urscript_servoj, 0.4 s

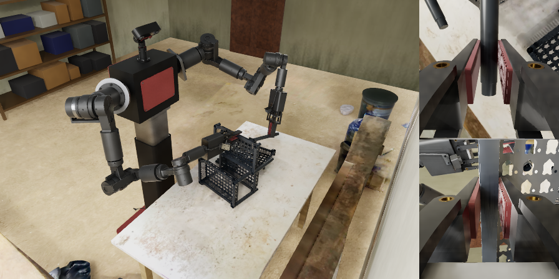R joints -77 92 113 -106 86 79 29, 481 3 346, 18 98 -12, -2 -12 -99, 15. L joints 15 69 -66 -70 -65 106 72, 565 196 276, 7 -31 -95, -77 58 -25, 17. Camera 1064 -1096 1165, -46 68 -56, 83 56 0
servoj([-1.3396, 1.6142, 1.9787, -1.8529, 1.5065, 1.3752, 0.5042]) # right
rq_move(211) # right
servoj([0.2594, 1.2071, -1.1475, -1.2271, -1.1387, 1.8532, 1.2624]) # left
rq_move(206) # left

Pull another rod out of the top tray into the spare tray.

servoj([-1.3391, 1.6118, 1.9819, -1.8514, 1.5071, 1.3756, 0.5052]) # right
rq_move(255) # right
servoj([0.4094, 1.2150, -1.0816, -1.2413, -1.2161, 1.9111, 1.6985]) # left
rq_move(223) # left
